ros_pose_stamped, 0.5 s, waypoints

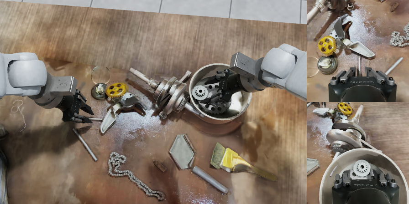R 523 -96 37, 5 52 -85, 100 -9 0, 60. L 390 221 23, 3 -38 -93, -100 -9 0, 25. Camera 99 -18 1032, 35 6 -94, 18 -98 0
right_pose: {position: {x: 0.5229, y: -0.0960, z: 0.0374}, orientation: {x: -0.711, y: -0.649, z: -0.201, w: 0.182}}
right_gripper: {position: 0.0600}
left_pose: {position: {x: 0.3904, y: 0.2212, z: 0.0231}, orientation: {x: 0.724, y: -0.663, z: 0.141, w: 0.131}}
left_gripper: {position: 0.0246}

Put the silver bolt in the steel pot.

right_pose: {position: {x: 0.5111, y: -0.1544, z: 0.1302}, orientation: {x: -0.757, y: -0.591, z: -0.222, w: 0.170}}
right_gripper: {position: 0.0603}
left_pose: {position: {x: 0.3937, y: 0.2168, z: 0.0110}, orientation: {x: 0.725, y: -0.662, z: 0.142, w: 0.130}}
left_gripper: {position: 0.0000}
